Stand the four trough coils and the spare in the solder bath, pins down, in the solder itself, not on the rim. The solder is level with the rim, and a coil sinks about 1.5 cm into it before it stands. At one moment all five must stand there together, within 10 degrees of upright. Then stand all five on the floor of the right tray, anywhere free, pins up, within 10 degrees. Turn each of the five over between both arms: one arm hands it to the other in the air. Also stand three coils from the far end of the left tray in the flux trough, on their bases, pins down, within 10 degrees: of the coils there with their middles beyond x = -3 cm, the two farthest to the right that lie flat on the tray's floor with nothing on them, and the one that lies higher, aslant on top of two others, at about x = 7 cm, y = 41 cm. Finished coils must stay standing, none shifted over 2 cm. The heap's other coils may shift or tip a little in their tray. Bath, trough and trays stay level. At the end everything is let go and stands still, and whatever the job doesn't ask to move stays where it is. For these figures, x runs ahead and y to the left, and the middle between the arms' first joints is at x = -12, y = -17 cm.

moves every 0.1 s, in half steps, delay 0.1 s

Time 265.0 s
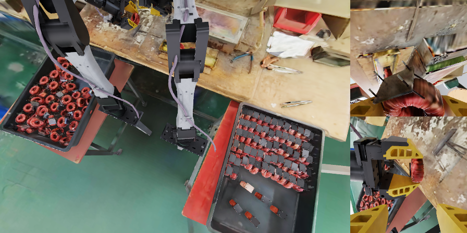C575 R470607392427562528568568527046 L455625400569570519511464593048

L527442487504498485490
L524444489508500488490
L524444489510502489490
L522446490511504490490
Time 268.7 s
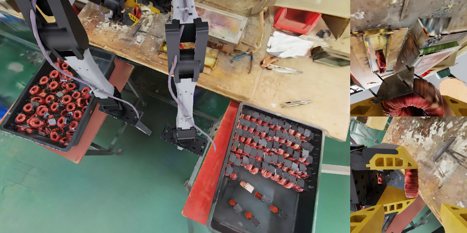C575 R468606394427561532568567530054 L459617399574563521504464593048

R442572507487500500500
R460562505487502500500
R481542502488504499500
R488528499493504499500
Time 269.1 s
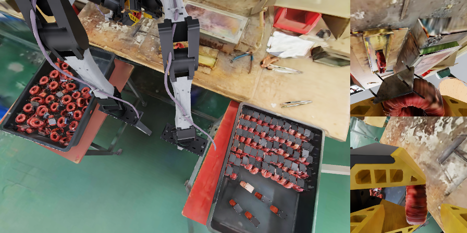C575 R460614396427561529568567529054 L459617399574563521504464593048

R489522496495502498500
R489522494493500499500
R490518493493500499500
R491518495
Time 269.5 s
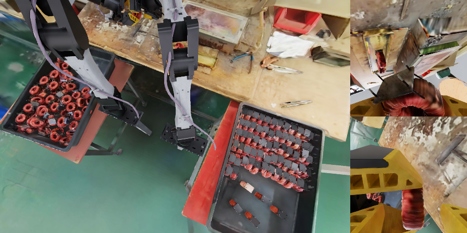C575 R459615397427562530568567528054 L459617399574563521504464593048

R490516493
R490514493
R490514493
R490514493
R490514493
R490514493
R490514493
R490514493
R490514493
R493514494
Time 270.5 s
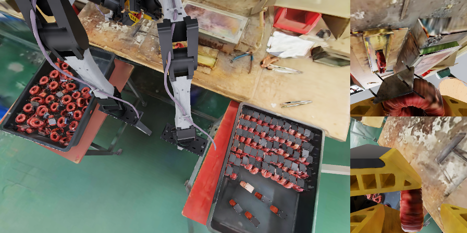C575 R459616397427562529569567528054 L459617399574563521505464593048

R497512497
R501512497
R499512498
R499512498
R501512497
R499512498
R501512497
R499512498
R499512498
R499512498
R501512497497500499460
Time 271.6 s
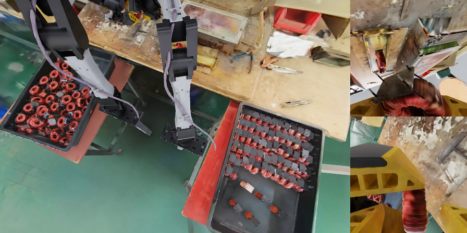C575 R458616397427562529569567527054 L459617399574563521505464593048

R501512497497500499460
R501510497497500499469
R498508496498500501483
R498508496498500501483
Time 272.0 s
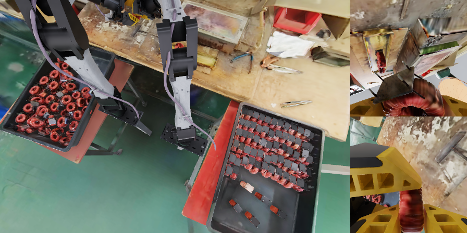C575 R458616397428563529569567527018 L459617399574563521504464593048

R498508496498500501483
R498506496
R498506496
R498506496
R498506496
R498506496
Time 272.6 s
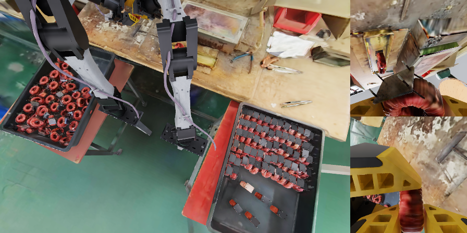C575 R458616397427562529569568527018 L459617399574564521505464593048

R500506496
R500504496
R500504496 L503496501
R502504495 L504496500
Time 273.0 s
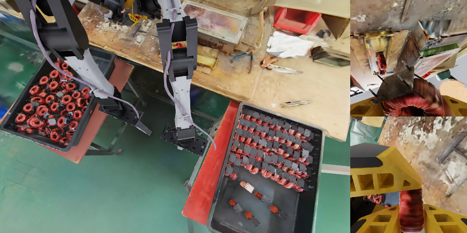C575 R458617397427562529568568527018 L459617399573565521505464593048

R502504495 L504496500
R502504495 L504496500
R502504495 L504496500
R502502495 L504496500
R502502495 L504496500
R502502495 L504496500
R502504495 L504496500501502497533
R502502495 L504496500501502497533
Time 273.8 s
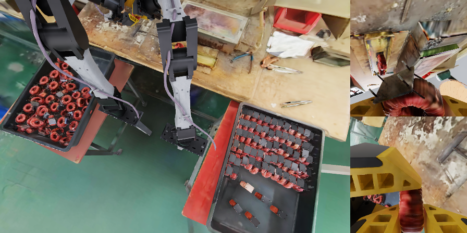C575 R458617397427562529568568527018 L459617399573565521505464593051

R503500497 L503496501499502498526
R498482501 L490508502499498507500
R500478500 L475506503499496512500
R502474499503498503490 L465504501498496514500
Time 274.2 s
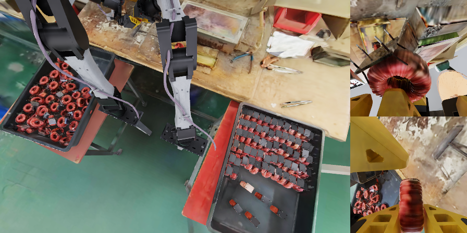C575 R458620396429564528570567525018 L461614398579559520504463593080

R515464493504498505490 L446490498501496517500
R527452492506496504490 L430482497506498517500
R559438488515494500490 L421482495521504526500
R584422487526490494490 L421484492533514533500
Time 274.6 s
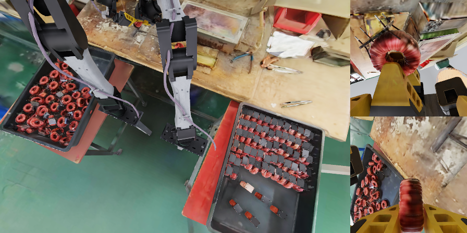C575 R459622393430567524571567521018 L457609396579559519504465594080

R622418487545482483490 L430488486553530548500
R640412484559472475490 L433492478571542562500
R649418469567462464490 L433498474581552575500
R650438457568454455490 L428506469583556583500
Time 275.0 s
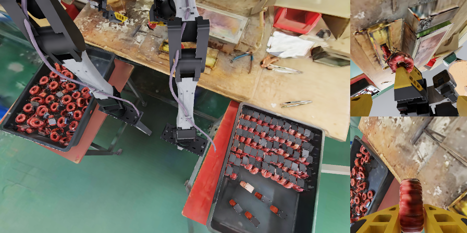C575 R478619390435571525576558531018 L451603393575562525522442579080

R648458449563448451490 L425518466576558588500
R646468443560442448490 L421528468572560592500
R644476444555438448490 L417530473569562596500
R643478447552436450490 L414530472566562599500
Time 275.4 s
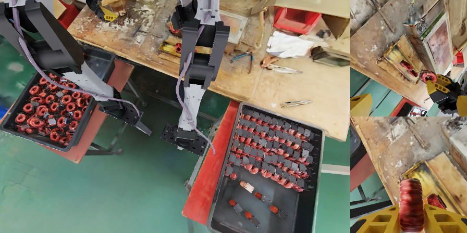C575 R502619381446579528576532557018 L447598387563570534560429536080

R642486450548434451490 L411526471561564604500
R642492450543432454490 L411522469559564607500
R622506454531436463490 L411522471548558603500
R605520460521440470490 L414524472539552599500
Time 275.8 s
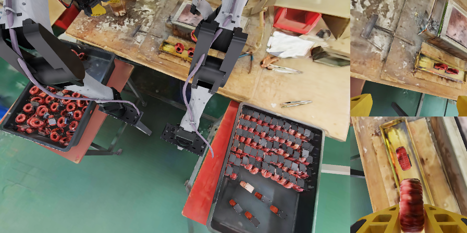C575 R523622373455585526563510577018 L442596382549575544586449492080

R574548479509454482490 L423528481525538583500
R553570491500466491490 L428532487514524568500
R531568496498478496490 L438534494503510549500
R519564498498488501490 L444534497497500537500
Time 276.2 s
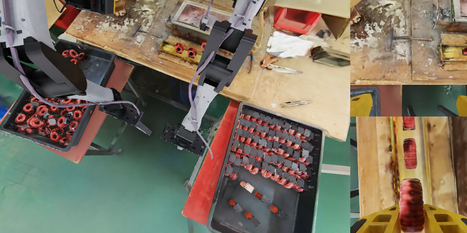C575 R536631367458589517544503590018 L437595377536578551591484461080

R515542500 L451534499494494529500
R513528499 L453532500492492526500
R511500504507500501490 L455532499493490523500
R508482507510500502490 L456530501493488523500
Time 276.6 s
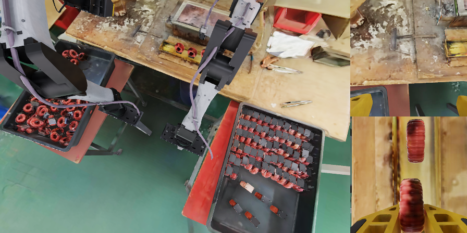C575 R537641366458590511539507592018 L435595377533579552589491456080

R509476509510500502490 L456530501492488521500
R510478511510500502490 L455530499492488521500
R510478511512500501490 L457530498492488521500
R510478511512500501490 L457528498492488521500
R510478511512500501490 L458528500492488521500
R510476511510500502490 L458530500492488521500
R510478511510502502490 L458528500492488521500
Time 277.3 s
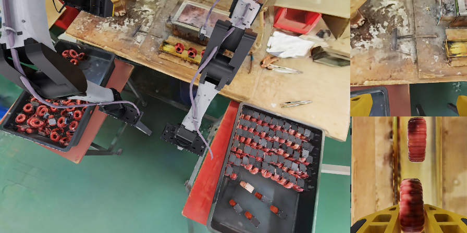C575 R537641366458590511538507592018 L435595377533579552589492456080

R508478512510502502490 L458530500492488521500
R508478512510502502490 L458530500491488519500
R508478512510502502490 L458530500491488519500
R508478512510502502490 L458530500491488519500
R508478512510502502490 L458530500491488519500
R508478512510502502490 L458530500491488519500
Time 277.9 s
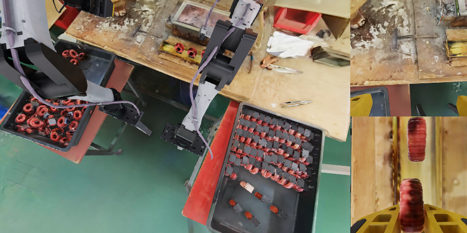C575 R537641366458590512539506592018 L435595377532579552590492456080

R504482509507500501490 L460526499491490519500
R501488506 L467520500492492517500
R500490504 L476514500495494513500
R499492503 L480514500494494511500
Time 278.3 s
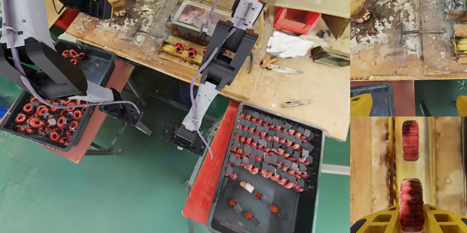C575 R538640367457589514539504592018 L432597377528581552591495458080

R498492501 L482512499495494509500
R498494501 L483512501495494509500
R498494501 L483512501495496509500
R498494501 L485512500495496509500
R500494500 L485512500495496509500
R498494501 L485512500495494509500
R500494500 L485512500495494509500
R500494500 L485512500495494509500
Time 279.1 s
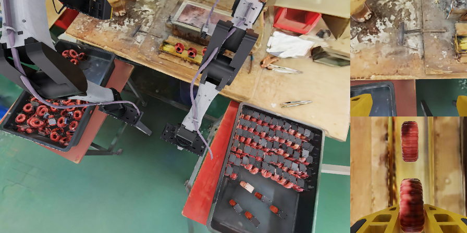C575 R538640367457589514539504592018 L432597377527581551591496459080

R500494500 L485512500494496507500
R500494500 L485512500494496507500
R500494500 L487510501496496506500
R500494500 L489510501496496506500
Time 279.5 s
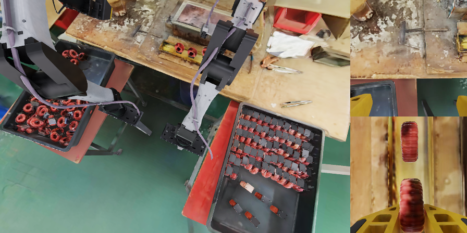C575 R538639367457589515539503592018 L431598377526582551591497459080

R500496500 L489510501495496504500
L489508501495496504500
L492508502497498503500
L492508502497496503500
L491508500497496503500
L491508500497498503500
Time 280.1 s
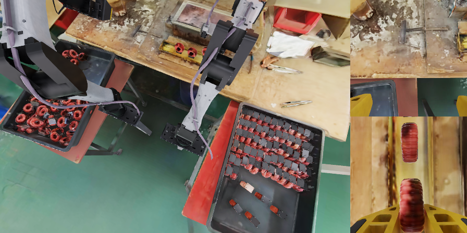C575 R538639367457589515539503592018 L431598377525582551591497459080

L492506502497498503500
L490506502497496503500
L492506502497498503500
L490506502497496503500
L490506502497498503500
R505504496 L490506502497498503500
R509512491502502499490 L490506502497498503500
R511518490 L492506502497498503500
R508524485498502501490 L492506502
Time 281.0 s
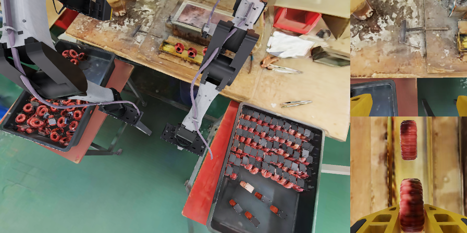C575 R539639367457589516539503592018 L431598377525582551591497459080

R500520487 L492506502
R495518489 L492506502
R490520493 L492506502
R487524495 L492504502
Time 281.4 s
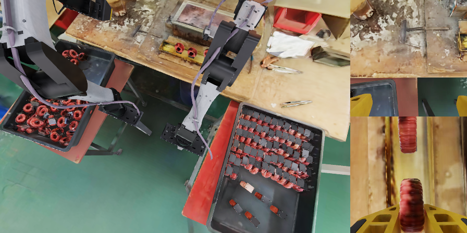C575 R541641366457589516540503592018 L431598377525582551591497459080

R483526497 L494504501
R480526496
R481522493
R481518493
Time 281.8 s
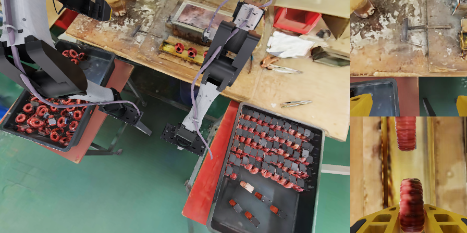C575 R541645366458589517540502592018 L430599377524583550592498460080

R482514495
R482512495
R482510495
R482510495
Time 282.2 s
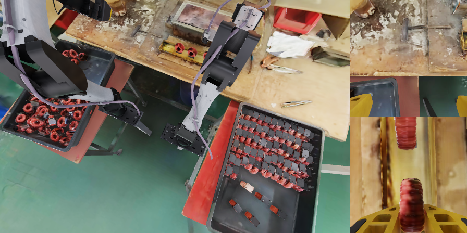C575 R541646366458589517540502591018 L430599377524583550592498460080

R482508495
R482508495
R482508495
R482508495
R482508495
R486504498
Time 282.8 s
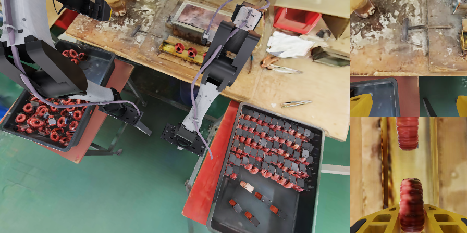C575 R540647366457589516540503591018 L430599377523583550592498460080

R493500499
hold
hold
hold
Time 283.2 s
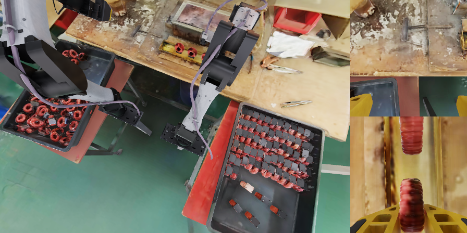C575 R538647366457589515540504591018 L430599377524583550592498460080

R499500498502500499540
R500500500502500499540
R500500500500500500530
R499504498
R499506498
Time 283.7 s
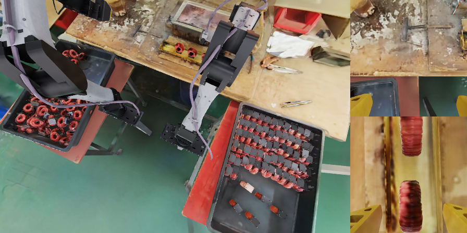C575 R538646366457589517540502591059 L430599377524583550592498460080

R501506497
R501506497
R501506497
R501506497
R501504497
R507494497
R514482496
R526448494503500497500
R539418499513500494500
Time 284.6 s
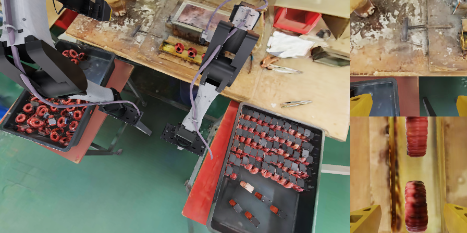C575 R538645365456589514540505591060 L430599377524583550592498460080

R546388494521508488500
R551366487528516485500
R547362467523538483500
R543370451515560484500
